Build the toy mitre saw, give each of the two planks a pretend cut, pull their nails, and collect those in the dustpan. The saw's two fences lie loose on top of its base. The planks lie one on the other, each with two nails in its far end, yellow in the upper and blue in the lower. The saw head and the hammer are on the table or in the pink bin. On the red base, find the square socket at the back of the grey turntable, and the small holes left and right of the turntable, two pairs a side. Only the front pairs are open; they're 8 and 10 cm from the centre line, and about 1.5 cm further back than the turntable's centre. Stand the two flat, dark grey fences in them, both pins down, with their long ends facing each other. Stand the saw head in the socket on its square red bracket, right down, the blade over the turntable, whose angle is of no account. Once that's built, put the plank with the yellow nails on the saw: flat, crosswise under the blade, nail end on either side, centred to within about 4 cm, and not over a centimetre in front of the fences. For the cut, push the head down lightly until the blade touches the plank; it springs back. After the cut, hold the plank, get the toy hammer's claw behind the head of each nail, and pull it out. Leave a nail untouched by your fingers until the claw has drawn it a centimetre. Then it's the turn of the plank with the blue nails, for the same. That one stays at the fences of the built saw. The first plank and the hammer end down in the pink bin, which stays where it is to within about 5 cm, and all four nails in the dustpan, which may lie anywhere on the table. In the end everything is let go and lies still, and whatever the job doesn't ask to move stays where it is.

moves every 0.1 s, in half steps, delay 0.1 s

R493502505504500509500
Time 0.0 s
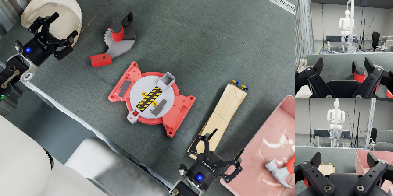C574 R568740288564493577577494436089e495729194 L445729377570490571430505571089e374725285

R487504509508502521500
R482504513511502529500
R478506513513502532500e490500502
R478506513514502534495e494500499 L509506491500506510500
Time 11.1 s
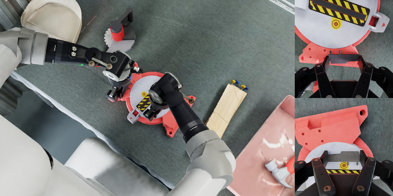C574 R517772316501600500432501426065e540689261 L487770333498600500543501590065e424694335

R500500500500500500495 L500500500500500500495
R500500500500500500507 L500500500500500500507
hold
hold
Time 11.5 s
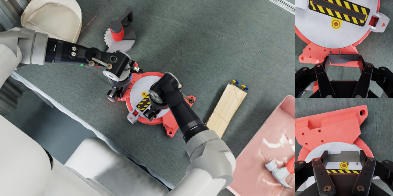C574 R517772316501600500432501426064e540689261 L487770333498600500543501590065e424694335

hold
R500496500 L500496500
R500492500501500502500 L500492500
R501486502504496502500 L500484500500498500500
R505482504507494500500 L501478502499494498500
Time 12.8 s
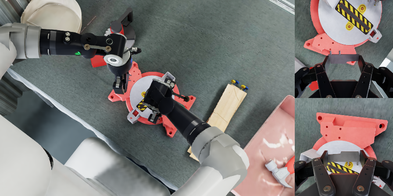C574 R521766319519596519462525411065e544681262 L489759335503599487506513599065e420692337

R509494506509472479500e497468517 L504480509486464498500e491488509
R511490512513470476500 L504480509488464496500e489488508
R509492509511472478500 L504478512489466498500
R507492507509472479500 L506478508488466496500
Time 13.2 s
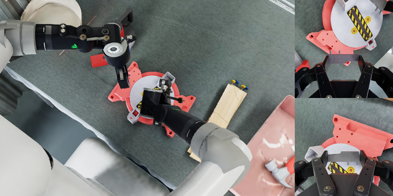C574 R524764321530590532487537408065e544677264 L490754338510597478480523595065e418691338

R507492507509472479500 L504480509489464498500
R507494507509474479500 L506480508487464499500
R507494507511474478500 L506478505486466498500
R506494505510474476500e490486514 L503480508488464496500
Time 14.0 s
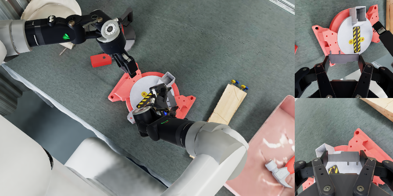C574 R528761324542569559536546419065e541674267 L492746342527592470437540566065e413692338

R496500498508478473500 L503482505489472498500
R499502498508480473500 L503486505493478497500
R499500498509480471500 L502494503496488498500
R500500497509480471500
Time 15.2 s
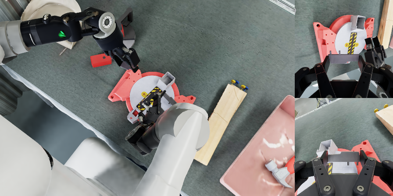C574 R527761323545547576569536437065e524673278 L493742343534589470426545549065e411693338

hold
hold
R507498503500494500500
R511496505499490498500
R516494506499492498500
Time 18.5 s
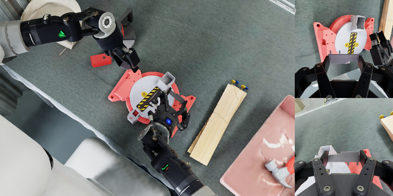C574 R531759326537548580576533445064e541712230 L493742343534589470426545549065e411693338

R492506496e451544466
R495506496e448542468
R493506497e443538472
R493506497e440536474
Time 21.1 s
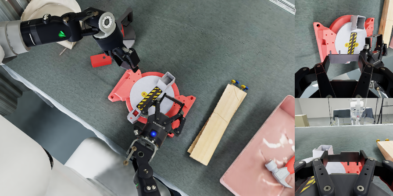C574 R529761323549514586586505450064e513729217 L493742343534589470426545549065e411693338

R494512499503506490500
R499508498502504496500e476504505
Re484504499
hold
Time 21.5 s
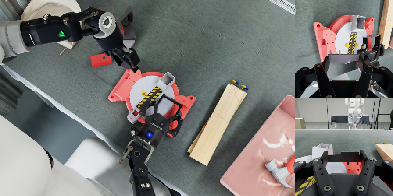C574 R528762323552509585585501448064e509730219 L493742343534589470426545549065e411693338

hold
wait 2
R500502500
R500504500497502500500
R500506500
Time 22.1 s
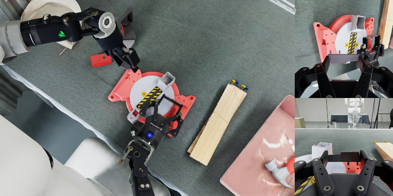C574 R528763323552509585585501447064e508730218 L493742343534589470426545549065e411693338

R500506500
R500506500
R502506499498500501500
R500504500
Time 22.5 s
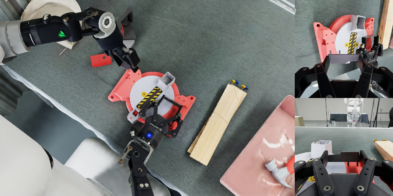C574 R528764322553510584585500447064e508730219 L493742343534589470426545549065e411693338

R500504500
R502504499
R500504500
hold
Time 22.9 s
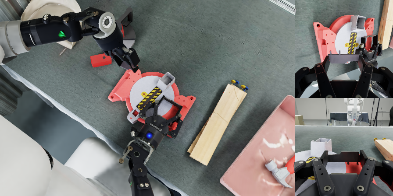C574 R528765322553511584585500447064e508730219 L493742343534589470426545549065e411693338

hold
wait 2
R500502500
R500506500
R500506500
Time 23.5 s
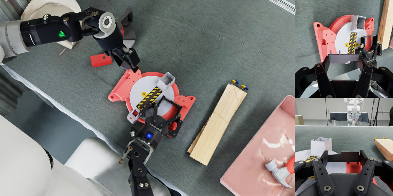C574 R528766322553511584585500447064e507730219 L493742343534589470426545549065e411693338

R500504500
R501502502500500500514
R501502502500500500510
R500500500500500500505
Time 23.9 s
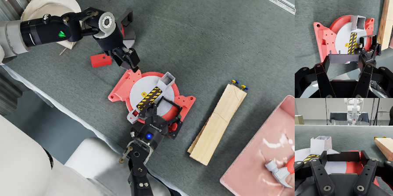C574 R528767322553511584585500447072e507730219 L493742343534589470426545549065e411693338

hold
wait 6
R495486493498500497500
R492474489498498494500
R485472489496494488500
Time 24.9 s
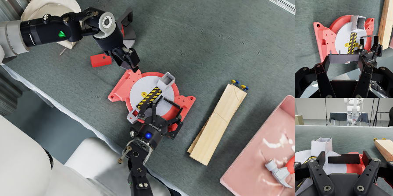C574 R528764322553511584585499447075e508730219 L493742343534589470426545549065e411693338

R481474491493492483500
R479476498491488477495
R481480504490486468495e510498493
R480482507489484466493e505498494
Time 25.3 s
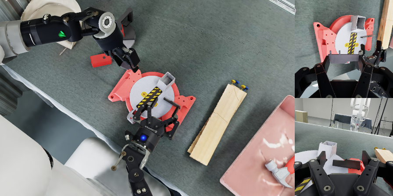C574 R523759321548507587587482454072e512729216 L493742343534589470426545549065e411693338

R478490503486486470493
R476486505488486469493
R479482508489484466494
R479482508489484466493e510498493
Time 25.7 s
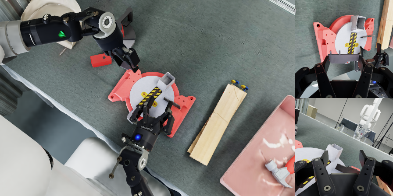C574 R518756322540506592584458466063e515728216 L493742343534589470426545549065e411693338

R483482507490486468494e505500489
R482490503488488472493
R479486505487484468493
R480482507489484466493
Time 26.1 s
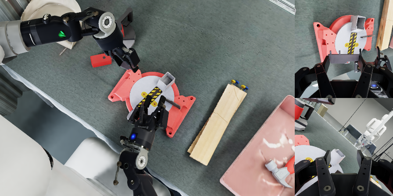C574 R514753323531506595574436480053e518727215 L493742343534589470426545549065e411693338

R480484507490484468493e520492501
R479484508490484468493e520492501
R482484505489486466493
R480482507489486466493
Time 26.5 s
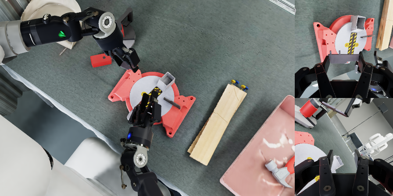C574 R509749325521507597557418494044e524725216 L493742343534589470426545549065e411693338

R481484508488486469493
R480484507488484469493
R480482507489484466493
R480482507489486466493
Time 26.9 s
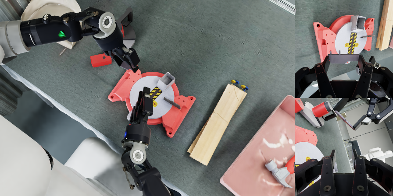C574 R504746326512513598536407508034e529723218 L493742343534589470426545549065e411693338

R480482507490486468493
R480482507490484468495
R481482508489484466500
R481482508489484466500
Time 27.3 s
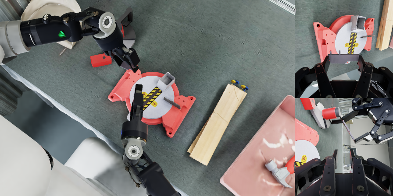C574 R500743327505520598511402519026e535719222 L493742343534589470426545549065e411693338

R479482508490484468500
R480482507491484467500
R480482507490486465500
R484486516490488473500
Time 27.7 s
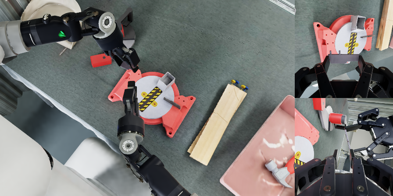C574 R495740328500527596484405527026e538715228 L493742343534589470426545549065e411693338

R483488522493490480500
R488494518495492486500
R493498515497496492500
R498502514
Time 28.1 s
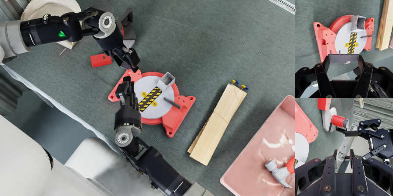C574 R493739331498532595470410530026e540712233 L493742343534589470426545549065e411693338

R496504515500498497500
R498504514
R498502514499498496500
R496502512
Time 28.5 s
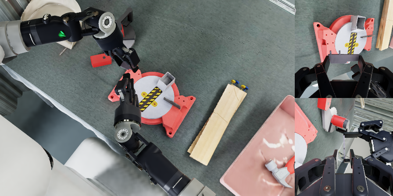C574 R492739334498532595468410530026e539712236 L493742343534589470426545549065e411693338

R497502507
hold
hold
hold
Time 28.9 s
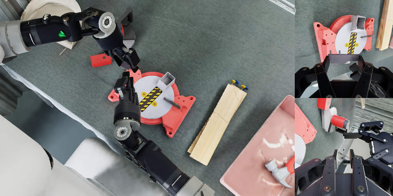C574 R492739335498533594467411530026e538712237 L493742343534589470426545549065e411693338

R499504513
R499506523
R498506526
R501504522
R500502517
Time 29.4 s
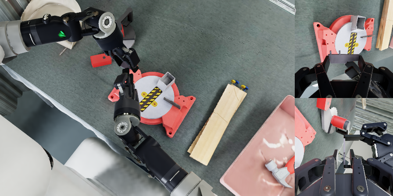C574 R492741339498533594466411530026e537712240 L493742343534589470426545549065e411693338

R500502514
R500500510
R501500509
R501502512
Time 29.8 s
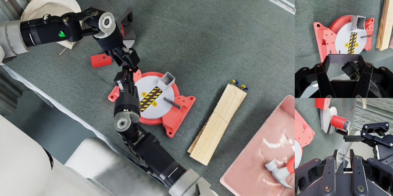C574 R492742341498533594466411530026e536712241 L493742343534589470426545549065e411693338

R500502514
R501500512
R501500504501500502474
R501498502500500500474
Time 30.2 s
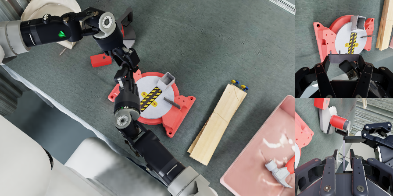C574 R492742343498533594466411530020e535711243 L493742343534589470426545549065e411693338

R501500502500502500487
hold
hold
hold
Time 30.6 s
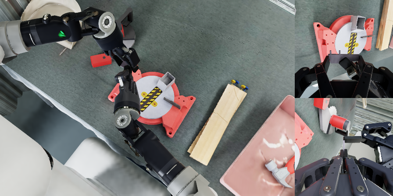C574 R492742343498533594466411530004e535711243 L493742343534589470426545549065e411693338

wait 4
L499500498500500500514
L499500498500500500511
L500500500500500500506
hold
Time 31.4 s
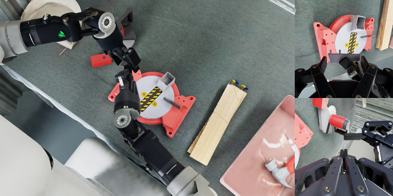C574 R492742344498532595467411530004e534712243 L493742343534589470426545549075e411693338

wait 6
L492486506
L484472512502502499500
L477478519511506495500
L471492521516510491500
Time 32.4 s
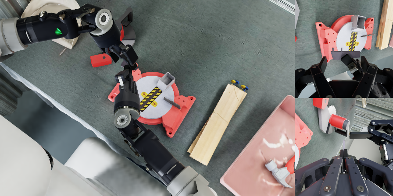C574 R492742344498532595467411530004e535711243 L490739345535589471427545551075e408692338

R502502499490498507497 L462516522522514489493
R503504500482498513497 L457532523526516489493
R510500503480500517497 L453542521526518489491
R510502503475500520497 L453546521528518488494
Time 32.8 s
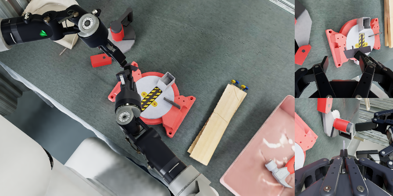C574 R492744343495542591473412539004e535711243 L483742350540590483437541566068e398692338

R510500503472500520497 L452546519528518488492
R509498506475500520497 L454544518528520488494
R509500506475500520497 L454544518528520488492
R510504503473502521497e521460529 L454546518528518488494
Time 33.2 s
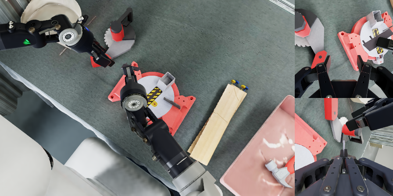C574 R493746343486558580486419557004e537708246 L475750355549587497452530583059e386693335

R507504503475502523497e525454532 L454546518528518488494
R517506503475502517497 L453546516526518489500
R513512498475502520497 L452546519526516489500
R509514499476504524497 L454544518526518489500
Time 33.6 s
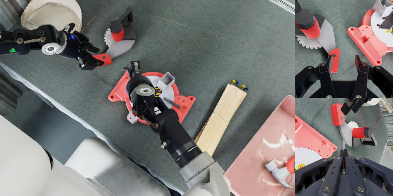C574 R494748342476571567500431573004e540701250 L466759359558581508467514593052e377694331

R506516498476506524497e512468521 L459538514520514491500
R507516495476506524497e514462524 L466532511515510494500
R513514498478506521497 L482520505509506499500
R512518496477508523497 L492508499
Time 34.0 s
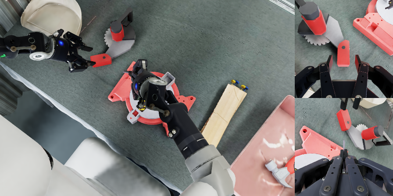C574 R494752341463576554515448584004e541697254 L459765362564575514477502597052e372694329

R503516498478512525497
R503516500479516522497e498482518
R500518500479518522497e499478520
R507514503480518517497
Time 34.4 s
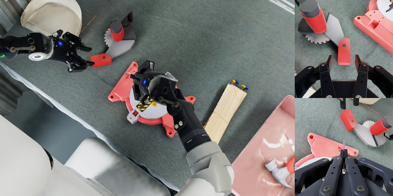C574 R495756339454577545532467589004e540696256 L459766362564575514477502597052e372694329

R503514500479518519497
R500514500481520521497
R500518500484516516497e493490515
R497516500488510511497e495484518
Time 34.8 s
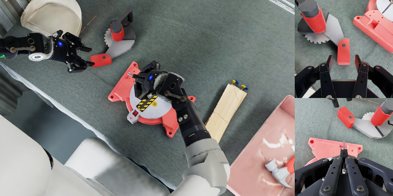C574 R495760339448576540548486587004e538695258 L459766362564575514477502597052e372694329

R505510504492508506497
R500506503496504505497
R497508500497502502497
R497512500497502502497e495490511
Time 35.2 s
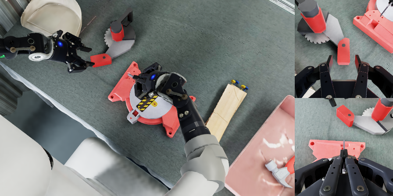C574 R496762340447575539552493585004e537694260 L459766362564575514477502597052e372694329

R496514498496502505497e496488512
R503506500
hold
hold
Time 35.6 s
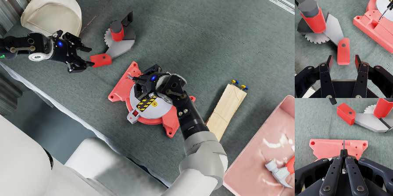C574 R496764339446575538554496584004e536693262 L459766362564575514477502597052e372694329

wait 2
R498500501
R498504501500500497497
R500508500
R499508498
R499508498e497488510
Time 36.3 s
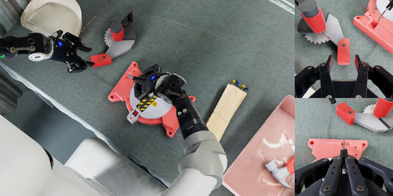C574 R496764340447575538553495584004e536692262 L459766362564575514477502597052e372694329

R499510498e496488512
R504506502
R503508500
R502506499
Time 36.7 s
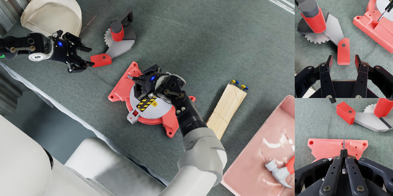C574 R495765340446575539554495584004e536691264 L459766362564575514477502597052e372694329

R500506497
R501506494
R501506494
R501506494
R501506494
R501506494
R501506494
R502506496
R502506496
R499506496
R499506496
R502506496
R501504494
R501504494
R501504494
R503504493
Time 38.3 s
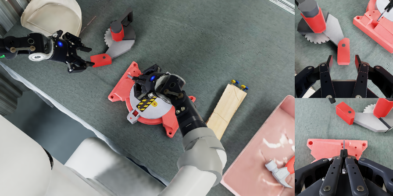C574 R495765340446575539554495584004e536691264 L459766362564575514477502597052e372694329

R503502493
R504502495e506486505
R504502495e505484507
R504504495
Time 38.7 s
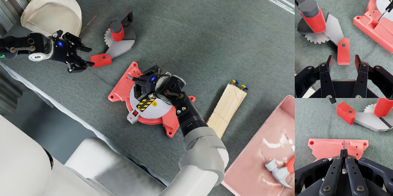C574 R496766339446575538554496584004e536690264 L459766362564575514477502597052e372694329

hold
R501496502
hold
hold
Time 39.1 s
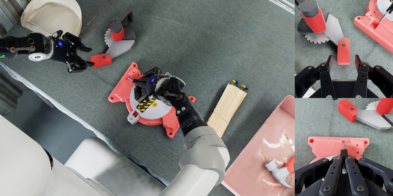C574 R496767338447576538553496585004e536689264 L459766362564575514477502597052e372694329

R500498503
R500498503e500490507
R501498502e500490507
R501496504
R498496504
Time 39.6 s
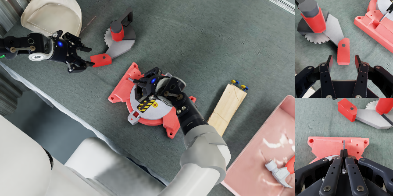C574 R496767338447576538553496584004e537688265 L459766362564575514477502597052e372694329

R498496504
R500496503
R498496501
R498498504
R500498503
hold
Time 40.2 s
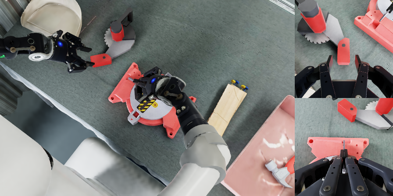C574 R496766338447576538553495584004e536688265 L459766362564575514477502597052e372694329

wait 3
R498502501
R498506501
R498508501
R500510500
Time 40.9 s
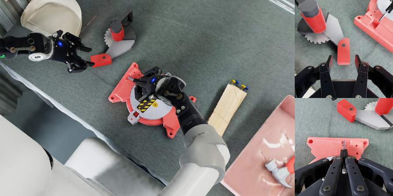C574 R496767339447575538554495584004e536688265 L459766362564575514477502597052e372694329

R500506500499500498519
R499504498499500498519
R497502500500500500513
hold
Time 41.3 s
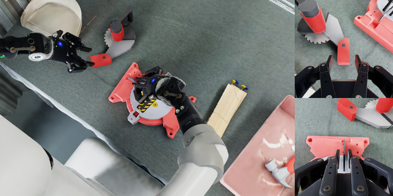C574 R496768339447576538554495584020e535689265 L459766362564575514477502597052e372694329

hold
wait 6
L507508503
L515516504
L522524504
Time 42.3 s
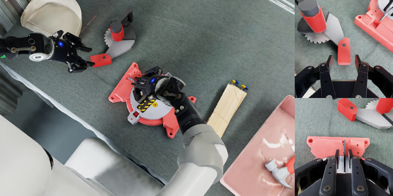C574 R496768339447576538553495584021e535689265 L459767362564576514477502597052e373695329

L523524505
L517514503
L514512502
L512514504
